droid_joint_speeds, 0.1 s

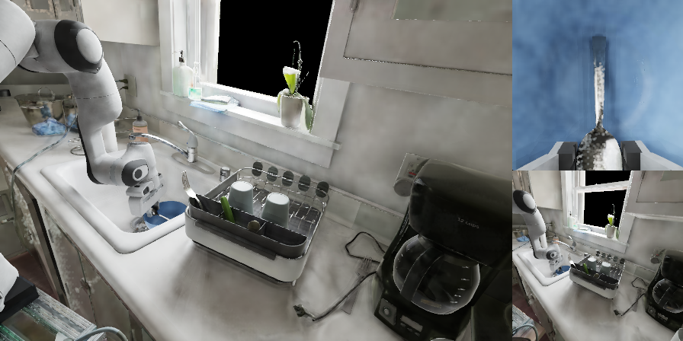R joints 19 57 -10 -118 6 174 129, 522 47 -125, 3 -13 -99, -97 -23 0, 32. Camera -109 -597 496, 85 31 -43, 39 -91 12

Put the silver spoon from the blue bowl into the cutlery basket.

[0.03, -0.51, -0.05, -0.37, 0.00, -0.12, -0.06, 0.62]
